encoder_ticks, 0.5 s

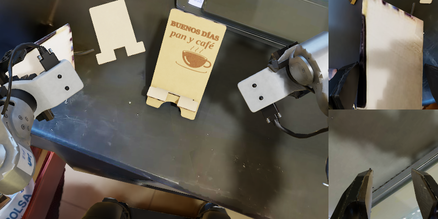R joints -77 -44 70 41 -9 -19 68, 359 -156 86, 10 6 -99, 78 62 11, 42. L joints -27 64 -26 -39 -1 82 -25, 297 229 101, 62 10 -78, -63 -53 -57, 72. Camera 154 0 881, 15 3 -99, 17 -99 0
1171,1545,2846,2510,1945,1835,2819,42,1740,2772,1749,1600,2037,2987,1767,72

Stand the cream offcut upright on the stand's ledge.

1171,1545,2846,2510,1945,1835,2819,43,1666,2924,1460,1538,2215,2736,1867,31
